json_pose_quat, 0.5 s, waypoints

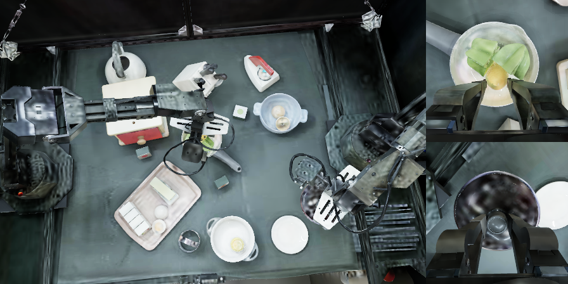R -146 -314 100, 1 -3 -100, -72 69 -3, 25. L 88 -10 39, -1 2 -100, 24 97 2, 27. Camera -191 -25 909, 27 -2 -96, -9 -100 -1
{"right": {"position": [-0.146, -0.314, 0.100], "rotation": [0.001, -0.394, 0.919, -0.016], "gripper": 0.025}, "left": {"position": [0.088, -0.010, 0.039], "rotation": [0.006, -0.121, -0.993, -0.011], "gripper": 0.027}}

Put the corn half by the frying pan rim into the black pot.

{"right": {"position": [-0.146, -0.314, 0.101], "gripper": 0.000}, "left": {"position": [0.074, -0.010, 0.106], "rotation": [0.005, -0.098, -0.995, -0.003], "gripper": 0.000}}
